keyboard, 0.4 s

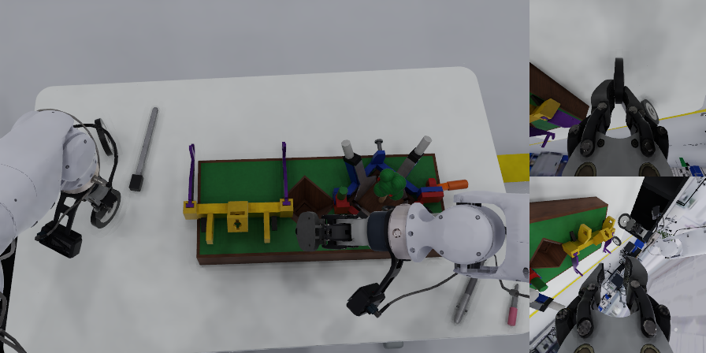R 69 793 247, -84 53 15, -55 -79 -29, 30. L -306 932 345, 0 100 0, -90 0 43, 13. Camera 1019, 0 92 39, 100 0 0

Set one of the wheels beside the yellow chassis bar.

L> d49 r57 s18 q7 x13
